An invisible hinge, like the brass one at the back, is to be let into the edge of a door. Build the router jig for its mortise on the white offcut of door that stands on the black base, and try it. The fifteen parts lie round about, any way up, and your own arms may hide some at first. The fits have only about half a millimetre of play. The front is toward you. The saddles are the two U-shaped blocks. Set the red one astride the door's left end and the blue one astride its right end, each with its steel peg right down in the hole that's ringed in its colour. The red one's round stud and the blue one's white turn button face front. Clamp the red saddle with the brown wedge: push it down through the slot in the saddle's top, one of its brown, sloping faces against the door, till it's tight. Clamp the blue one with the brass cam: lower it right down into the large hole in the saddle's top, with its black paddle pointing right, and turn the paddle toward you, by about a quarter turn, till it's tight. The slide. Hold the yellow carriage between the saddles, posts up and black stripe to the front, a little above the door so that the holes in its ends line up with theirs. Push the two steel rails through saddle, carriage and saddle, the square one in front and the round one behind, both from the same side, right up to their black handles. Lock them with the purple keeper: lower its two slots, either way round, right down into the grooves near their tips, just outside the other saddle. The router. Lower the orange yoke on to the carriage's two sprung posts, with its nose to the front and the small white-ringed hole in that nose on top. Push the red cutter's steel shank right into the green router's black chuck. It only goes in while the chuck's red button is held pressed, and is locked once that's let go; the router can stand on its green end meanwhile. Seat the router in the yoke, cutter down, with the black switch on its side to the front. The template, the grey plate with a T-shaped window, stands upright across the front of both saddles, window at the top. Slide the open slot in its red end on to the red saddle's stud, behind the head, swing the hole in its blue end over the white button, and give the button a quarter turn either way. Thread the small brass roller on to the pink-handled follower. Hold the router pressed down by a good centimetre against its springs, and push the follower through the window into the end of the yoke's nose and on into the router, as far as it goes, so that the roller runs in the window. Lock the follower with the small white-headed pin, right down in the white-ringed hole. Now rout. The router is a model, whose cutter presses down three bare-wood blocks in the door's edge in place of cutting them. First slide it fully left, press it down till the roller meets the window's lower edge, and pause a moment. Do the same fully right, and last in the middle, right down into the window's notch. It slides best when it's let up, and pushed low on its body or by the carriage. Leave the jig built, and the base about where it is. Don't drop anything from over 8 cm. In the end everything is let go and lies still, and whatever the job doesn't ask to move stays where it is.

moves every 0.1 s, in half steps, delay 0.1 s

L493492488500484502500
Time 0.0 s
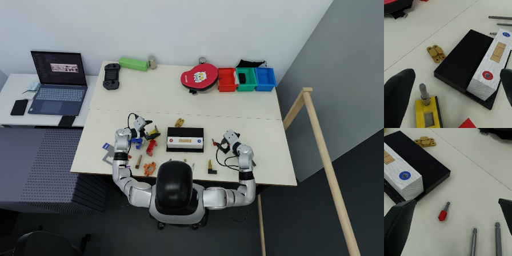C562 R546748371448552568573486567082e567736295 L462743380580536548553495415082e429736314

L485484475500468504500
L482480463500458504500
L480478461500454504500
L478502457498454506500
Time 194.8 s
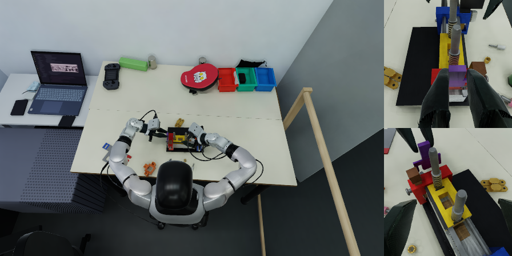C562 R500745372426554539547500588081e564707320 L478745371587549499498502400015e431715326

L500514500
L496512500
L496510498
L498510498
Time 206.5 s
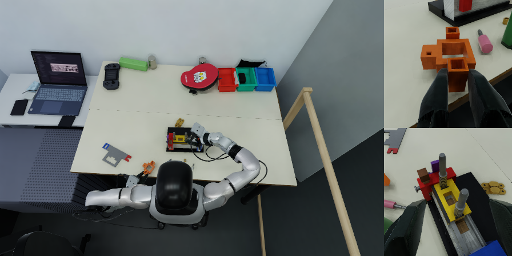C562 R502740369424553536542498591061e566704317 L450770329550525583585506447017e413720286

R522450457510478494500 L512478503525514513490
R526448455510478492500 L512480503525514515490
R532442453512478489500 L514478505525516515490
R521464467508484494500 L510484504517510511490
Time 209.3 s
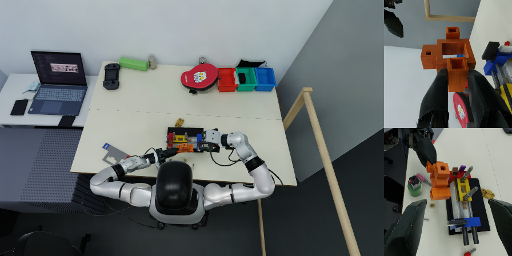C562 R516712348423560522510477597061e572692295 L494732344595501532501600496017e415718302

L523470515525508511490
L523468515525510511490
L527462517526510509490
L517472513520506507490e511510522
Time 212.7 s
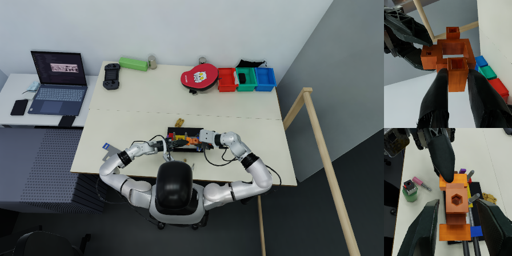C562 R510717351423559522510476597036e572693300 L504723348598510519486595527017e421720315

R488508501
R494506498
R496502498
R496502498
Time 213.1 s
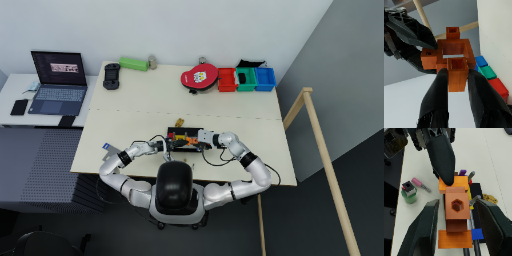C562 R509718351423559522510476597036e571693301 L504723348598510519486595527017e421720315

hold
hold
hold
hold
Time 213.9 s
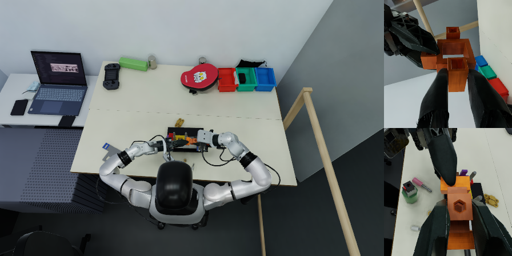C562 R508718351423559522510477597020e571693302 L504723349598510519486595527017e421720315

R500498500500500500481
R500498500500500500481
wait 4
L500500500500500500514
L500502500500500500509
L500502500500500500506
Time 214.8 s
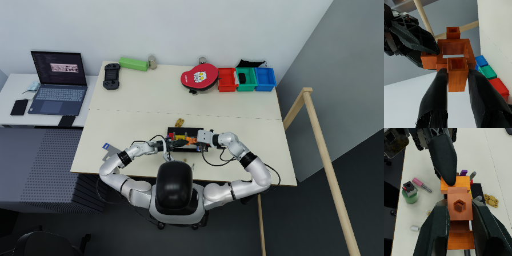C562 R508718351422559522509477597020e571693302 L504723349598509519486595527021e421720315

hold
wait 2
R492506508516500497490 L482498497
R485512515532502497490 L464496494
R477516519542500494490 L442494499504502502500
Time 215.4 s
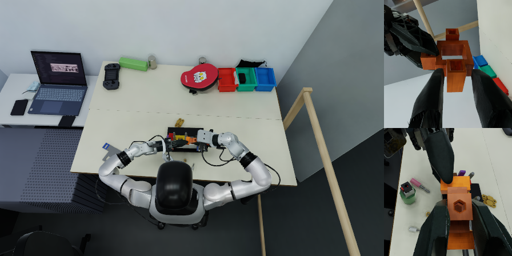C562 R508718352422559523510475596020e571693302 L503723348598509519486595527025e421719314

R475516521544500492490 L430490503506504500500
R485510515532500495490 L448492504506502500500
R485510513530500495490 L451500518
R483510515532502495490 L447504532
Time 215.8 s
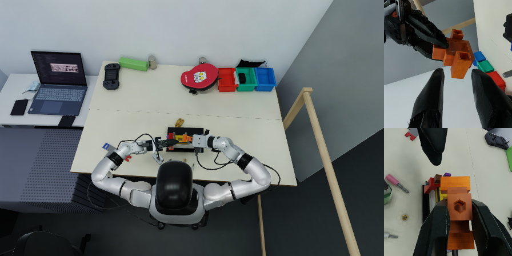C562 R504720355425553538510452587020e571694303 L492722349598510518485594530025e417714308

R483510515528500495490 L444508541
R479510515532500495490 L445506532496500500500
R477510521540500494490 L445504524492500498500
R473514521546500492490 L461504516492498498500
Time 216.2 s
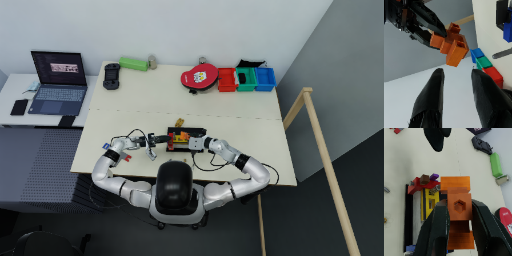C562 R501721358426547548510437577020e571696305 L483723354598510518486594529025e417714309

R475514523546502490490 L480502507
R475512523548502490490 L496498500
R477512523548502492490
R479514521548502492490
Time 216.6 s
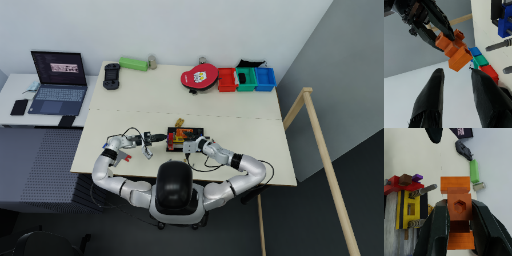C562 R496723362428536560507419558020e569699311 L479724356598510518486595527025e417714309

R481514519548502492490
R481514515550502492490
R483514513550502492490
R486516511550502494490
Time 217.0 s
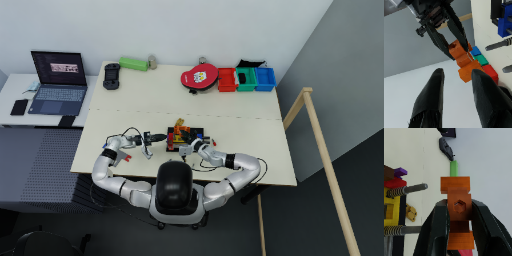C562 R492727366431522569505406535020e566705317 L479724356598510519486595527025e417713309

R490514508546502494490e485544517
R494510504536500494490
R496502500528498497490
R496502498522498499490
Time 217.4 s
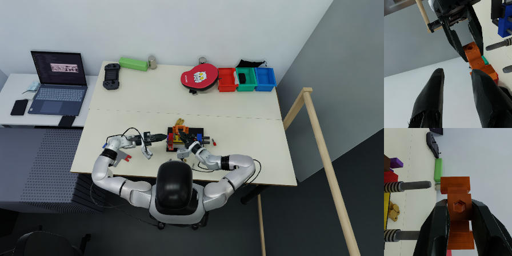C562 R491730368433510573501401514020e563712320 L479724356598509519486595526025e417713309

R494508494518498499490
R492508492518498499490
R494508492518496499490
R494502492514496499490
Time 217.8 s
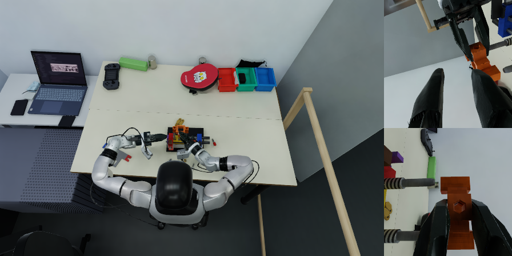C562 R491733368433504574500400506020e562714321 L479724356598509519486595526025e417713309

R494498492508496500490
R492494490504496502490
R494492490504496502490
R494492490504496502490
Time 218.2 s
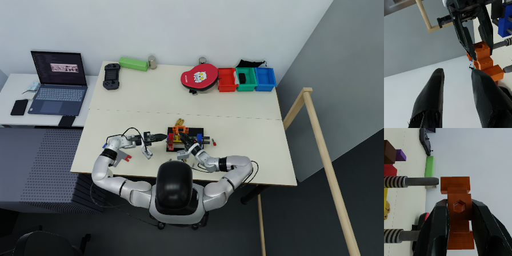C562 R491734368433502574500400503020e561715321 L479724356598510519486595526025e417713309

R492492490504496502490
R494494490
R496498494
R498498496
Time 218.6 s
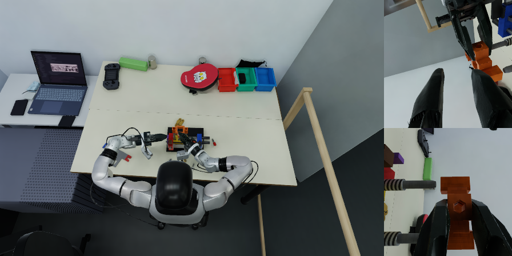C562 R490733368433501574500400501020e561716321 L479724356598510519486595526025e417713309

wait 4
R500502500
R502504500
R500510500
R500514500
R502514502
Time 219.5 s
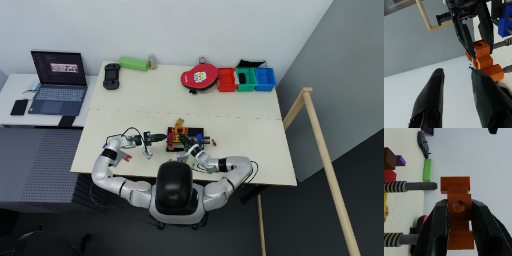C562 R490734367432500573500400501020e561716321 L479724356598510519486595526025e417713309

R500514502
R500514502
R500514500
R500514500
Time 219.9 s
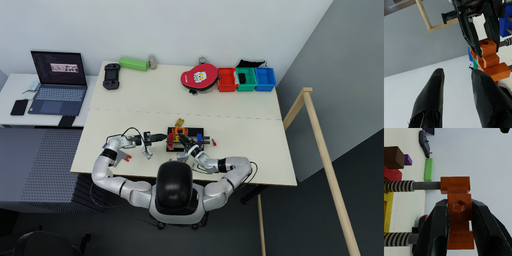C562 R490736367432500573500400501020e561718321 L479724356598510519486595526025e417713309

R500518502
R500518502
R500516502
R500516500
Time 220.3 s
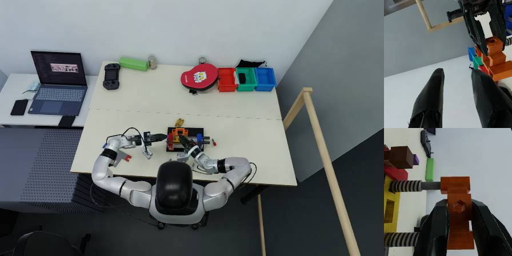C562 R490738367432500574500400501020e560719321 L479724356598510519486595526025e417713309

R500514500
R500516500
R500516502
R500516502
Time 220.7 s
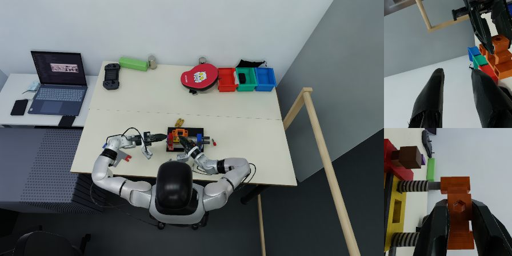C562 R490741367432500574500400501020e560720321 L479724356598510519486595526025e417713309

R500514500
R500516500
R500514500
R500514500498500498490
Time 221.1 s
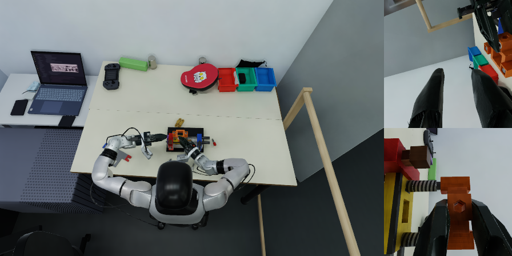C562 R490743367432500574500400501020e559722321 L479724356598510519486595526025e417713309

R502512500
R502510500
R500508502
R500508500
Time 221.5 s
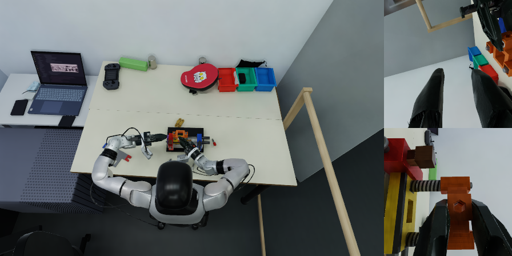C562 R490744367432500573500400500020e559722321 L479724356598510519486595526025e417713309

R500508500
R500508500
R502508500
R502508500
R502506500
R502506500
R500506500
R500506500
R502504500
R502504500
hold
R500502500498500498514
R500500500500500500509
R500498500500500500506
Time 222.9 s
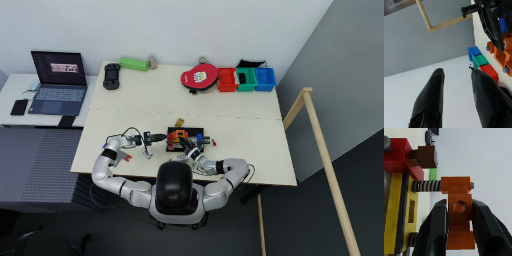C562 R490745367432501573499400501025e559722321 L479724356598510519486595526025e417713309

R500494502
R500494502
R500494502
R500494502
R500494502
R500494502
R500496500
R498496500
R498496500
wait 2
R513498483502500500540 L502510492488496493540
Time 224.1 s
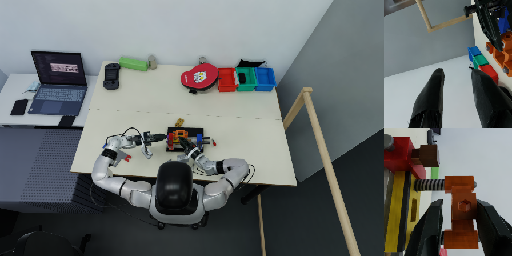C562 R490745367432502574499400502029e560722321 L479724356598510519486595526025e417713309

R529498467502500500540 L501518482473494487540
R542498446502498500533 L503520478465492484540
R545496436500496500514 L505514478467492483524
R537496440500496500505 L505512482473492487512
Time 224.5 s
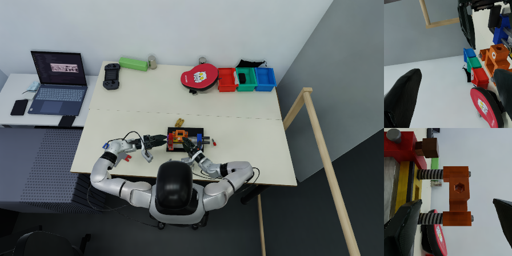C562 R497744362433502575499400501073e564720317 L479727353597506521491599512073e416714306

R529492437 L505514482469490485500
R529488435 L505518480465490484500
R520492453 L503522478459488482500
R503498472 L503522478459488482500
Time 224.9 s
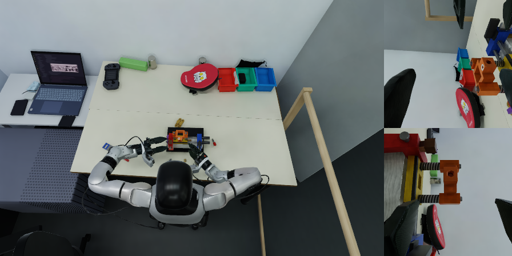C562 R504742353433501575499400501075e570716310 L479729350596503527500600492081e415713302

R495504486 L503520478459488484500
R498506490 L505522478459488484500
R498508492 L503522478457488484500
R498506492 L503524478457488484500
